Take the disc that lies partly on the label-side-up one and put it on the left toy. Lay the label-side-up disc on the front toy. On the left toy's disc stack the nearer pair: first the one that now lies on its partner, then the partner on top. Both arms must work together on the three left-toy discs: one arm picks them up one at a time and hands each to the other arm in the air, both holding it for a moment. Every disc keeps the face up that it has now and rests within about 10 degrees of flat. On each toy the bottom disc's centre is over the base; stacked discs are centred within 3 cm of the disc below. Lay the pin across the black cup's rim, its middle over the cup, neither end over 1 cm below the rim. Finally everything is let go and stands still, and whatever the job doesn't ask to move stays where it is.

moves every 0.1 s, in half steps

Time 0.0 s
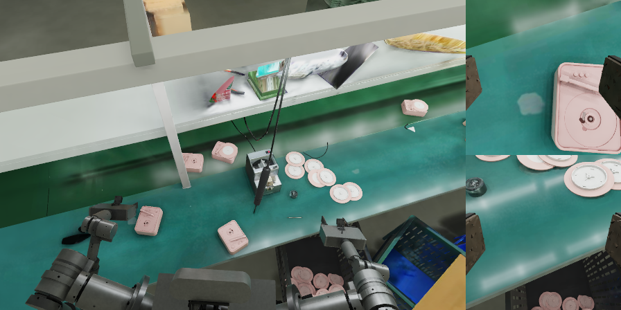C555 R608784367506563578600500493078e598759220 L384779378504580559600499496078e373775263

R506504504e502504506
R521516517498502498500e507518524 L496498502
R538532534494506496500e514536551 L498498502
R554542554492508494500e521550575 L498500502
R567544571492508494500e522554597
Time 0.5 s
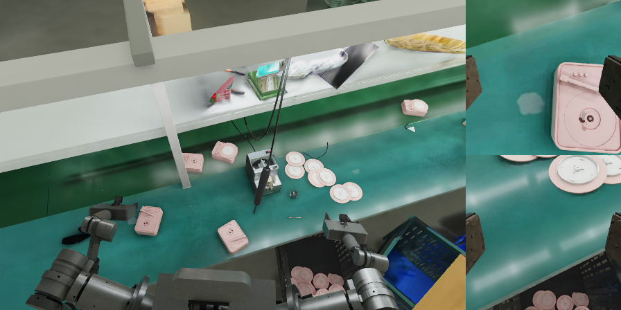C555 R618793375511566574599498488078e600766232 L385779378504580559600498496078e373775263

R572544585490512496500e521556617
R570544593488514499500e518550633
R563532603488514501500e513542646
R555522608490516502500e505530652
R543510604490514504500e499518648
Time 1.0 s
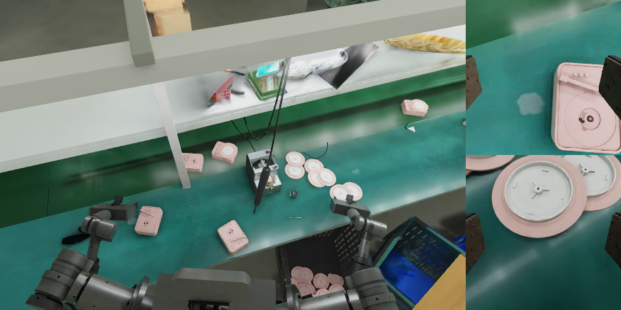C555 R634803398519574565597496475078e604777264 L385779378504580559600498496078e373775263

R526502595488512507500e496506640
R514494587490510508500e494496628
R505490572492508508500e491490603
R500490552494506506500e492488578
R497488532e494492544
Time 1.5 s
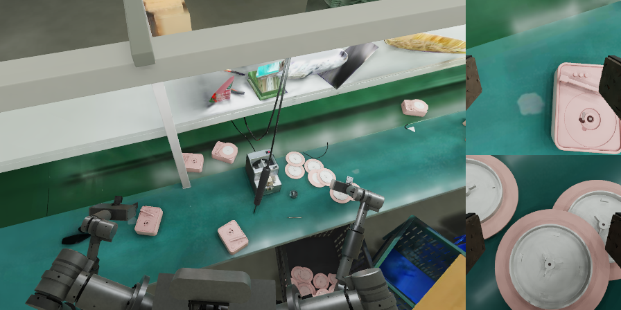C555 R637803419519581556594501467078e602777294 L385779378504580559600498496078e373775263

R499494512e499496518
hold
hold
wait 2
R506504506510500492460
R509510512519502485460
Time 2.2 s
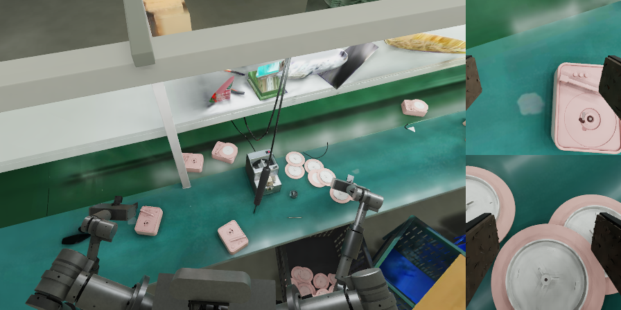C555 R639803421523577560594498466051e601777293 L385779378504580559600498496078e373775263

R510516508523502485471
R506516508523500485487
R508516506523500483495
R508514508523500483500
R506522504516500489500
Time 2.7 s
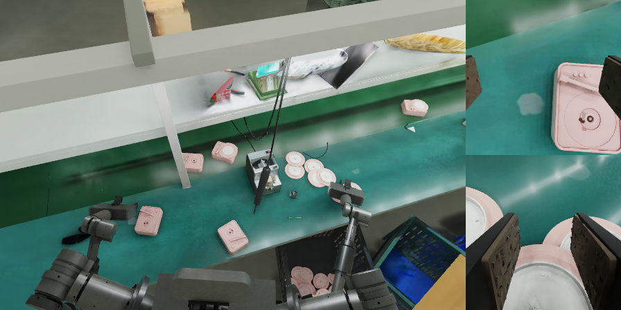C555 R641805424533559574593493464031e596779280 L385779378504580559600498496078e373775263

R504526502508500494500
R502528502506500496500
R500524502506500496500
R494514492502500500500
R483506483
